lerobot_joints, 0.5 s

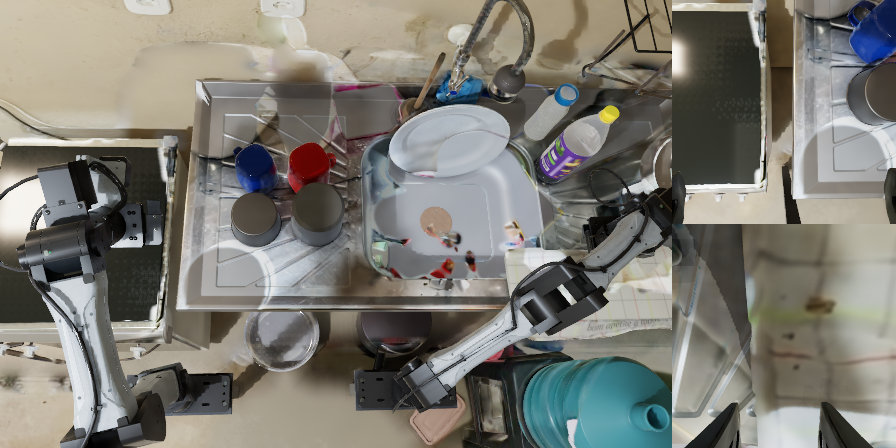R joints -55 145 136 -79 2 35, 279 -643 55, 0 -6 -100, -100 0 0, 40. L joints 13 77 97 -83 7 10, 279 270 303, 47 -2 -88, 0 -100 2, 98. Camera 0 -4 1148, 30 -7 -95, -2 -100 7
{"right_j1.pos": -55.0, "right_j2.pos": 144.5, "right_j3.pos": 136.5, "right_j4.pos": -79.2, "right_j5.pos": 2.4, "right_j6.pos": 34.8, "right_grip.pos": 40, "left_j1.pos": 12.7, "left_j2.pos": 77.5, "left_j3.pos": 97.3, "left_j4.pos": -82.8, "left_j5.pos": 7.1, "left_j6.pos": 10.3, "left_grip.pos": 100}

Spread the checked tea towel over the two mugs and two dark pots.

{"right_j1.pos": -55.6, "right_j2.pos": 146.5, "right_j3.pos": 134.1, "right_j4.pos": -76.5, "right_j5.pos": 1.1, "right_j6.pos": 34.1, "right_grip.pos": 40, "left_j1.pos": 12.7, "left_j2.pos": 77.5, "left_j3.pos": 97.3, "left_j4.pos": -82.8, "left_j5.pos": 7.1, "left_j6.pos": 10.3, "left_grip.pos": 100}
